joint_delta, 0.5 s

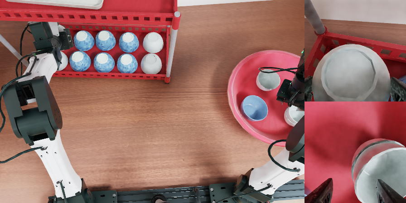R joints -31 108 77 -59 15 6, 273 -456 84, -14 -23 -96, -56 -78 27, 45. L joints 11 132 92 2 1 4, 604 362 76, 77 13 -62, 13 -99 -4, 76. Camera 33 38 899, 33 -2 -95, -6 -100 0

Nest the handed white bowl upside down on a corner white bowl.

R497504480517507490501 L499499490509500500460
